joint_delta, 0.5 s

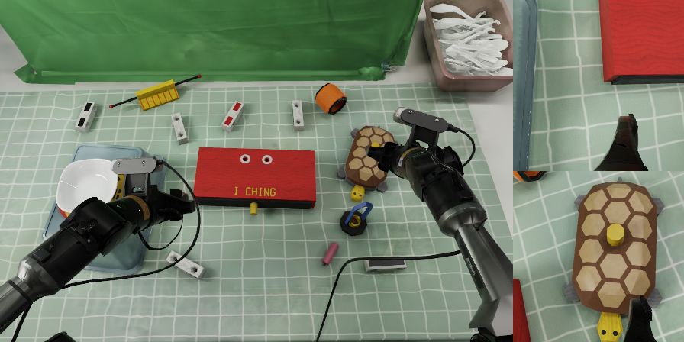R joints 6 85 -61 -14 39 31, 378 -295 173, 54 -10 -84, -28 -96 -6, 42. L joints -33 71 -50 12 40 -42, 285 148 175, 54 -21 -81, -6 -98 21, 41. Camera 6 -30 848, 45 2 -89, 2 -100 -2

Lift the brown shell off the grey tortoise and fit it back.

R514651375477536556500 L425651386535551415499
